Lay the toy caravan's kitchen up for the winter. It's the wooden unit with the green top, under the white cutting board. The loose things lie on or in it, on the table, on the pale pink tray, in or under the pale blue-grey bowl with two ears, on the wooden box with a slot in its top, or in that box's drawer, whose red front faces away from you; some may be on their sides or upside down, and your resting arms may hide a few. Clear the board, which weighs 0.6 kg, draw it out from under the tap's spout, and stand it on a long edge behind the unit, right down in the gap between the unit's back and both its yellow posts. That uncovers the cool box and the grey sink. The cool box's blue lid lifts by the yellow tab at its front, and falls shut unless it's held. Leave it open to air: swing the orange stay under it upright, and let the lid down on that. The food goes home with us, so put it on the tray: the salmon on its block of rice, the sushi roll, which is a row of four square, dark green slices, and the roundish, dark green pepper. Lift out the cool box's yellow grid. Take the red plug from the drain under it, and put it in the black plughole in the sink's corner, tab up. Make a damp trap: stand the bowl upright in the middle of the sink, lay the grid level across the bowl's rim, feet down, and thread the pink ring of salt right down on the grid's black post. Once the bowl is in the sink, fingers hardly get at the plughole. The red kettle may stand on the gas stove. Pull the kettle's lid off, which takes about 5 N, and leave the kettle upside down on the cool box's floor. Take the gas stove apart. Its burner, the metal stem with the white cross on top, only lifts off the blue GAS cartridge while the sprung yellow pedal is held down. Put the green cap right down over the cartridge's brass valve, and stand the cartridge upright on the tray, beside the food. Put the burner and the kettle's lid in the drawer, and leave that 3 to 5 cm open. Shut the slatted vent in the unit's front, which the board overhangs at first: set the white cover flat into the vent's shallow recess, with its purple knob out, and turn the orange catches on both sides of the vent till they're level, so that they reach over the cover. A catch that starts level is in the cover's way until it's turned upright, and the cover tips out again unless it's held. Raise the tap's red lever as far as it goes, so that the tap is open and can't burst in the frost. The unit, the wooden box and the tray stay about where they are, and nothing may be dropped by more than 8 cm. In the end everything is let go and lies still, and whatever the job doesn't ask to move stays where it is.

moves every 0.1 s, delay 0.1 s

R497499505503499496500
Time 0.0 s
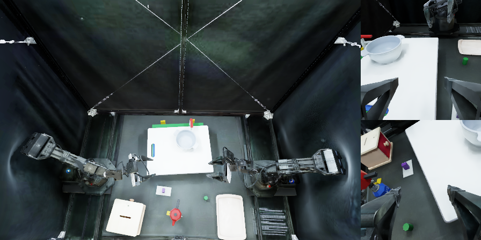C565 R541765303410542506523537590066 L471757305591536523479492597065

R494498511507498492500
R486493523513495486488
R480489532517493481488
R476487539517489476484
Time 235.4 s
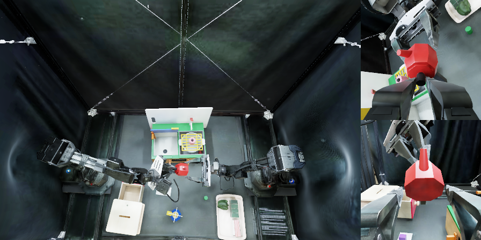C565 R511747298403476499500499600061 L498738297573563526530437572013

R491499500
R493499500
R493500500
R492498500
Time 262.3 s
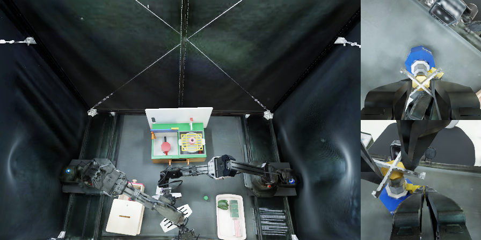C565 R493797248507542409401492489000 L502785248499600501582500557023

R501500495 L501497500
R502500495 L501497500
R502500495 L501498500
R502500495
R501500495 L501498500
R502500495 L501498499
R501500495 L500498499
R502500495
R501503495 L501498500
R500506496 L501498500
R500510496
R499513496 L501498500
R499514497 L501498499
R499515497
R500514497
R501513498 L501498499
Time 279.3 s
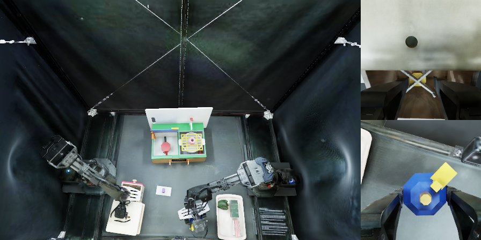C565 R530797243517585450405501468056 L442794278505599515599496487036

R543495495499463499490 L500488502
R543496496500464499490 L499487503
R543496496500464499490 L498480504
R544495495500463500490 L497474504
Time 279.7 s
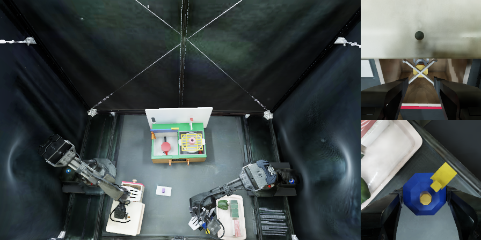C565 R546796242539584463430501428056 L442787278505599515599497487036

R544495496500463500490 L498470508497500502500
R544496496500463499490 L499469511493500503500
R539496496500467499490 L502479522482499505484
R535497498501471499490 L503490529473498507484
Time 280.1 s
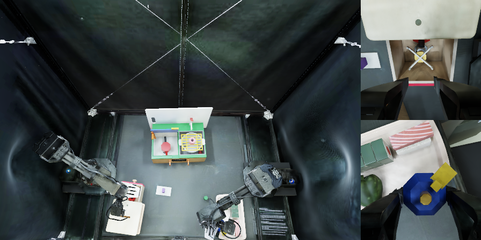C565 R561795240552584484470500404056 L442775280504600508599497485032

R525497499501479500490 L504503533466496508481
R518498500501486500490 L503513532464495509489
R508498501500493500490 L500521527467496510491
R503499501 L498525521469496510495
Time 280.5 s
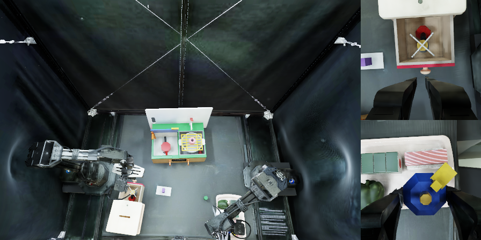C565 R569794240554584498496501400056 L445773294500596471599495485009

L496523512476497509493
L495519507482498508500
L495513502489499506500
L495508498494499504500
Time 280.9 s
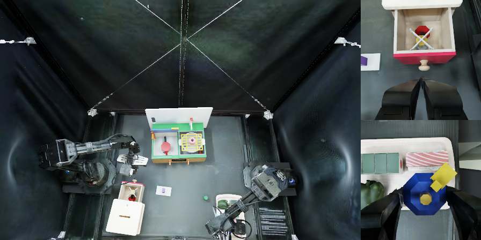C565 R569794240554584499497501400056 L446778301496586449599497487000

L495506498496499504500
L495506498497499504500
L495506498497499504500
L495507498497499504500
L495507498497499504500
L495507498497499504500
L495507498497499504500
L495507498497499504500
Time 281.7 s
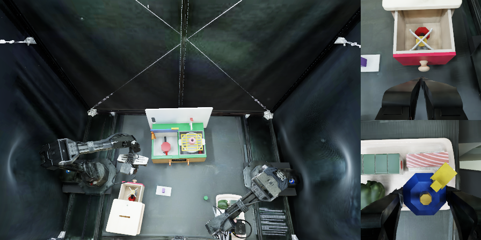C565 R570794240554584499497501400056 L446778301495584447599498487000

L495505498498500503500
L496503498
L498502499
L498502499
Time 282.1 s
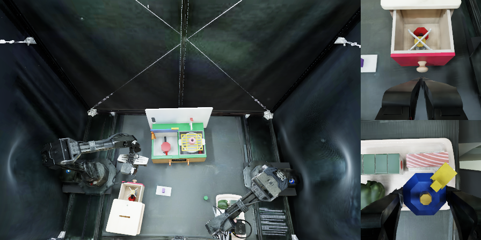C565 R570794240554584499497501400056 L445780301493583445599500488000

L498501499
L498501499
L498501499
L498501499
L498501499
L498501499
L498501499
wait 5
R501505500 L499509495
R503510499 L499517491
R504518500 L499520484
R504525501 L498519480
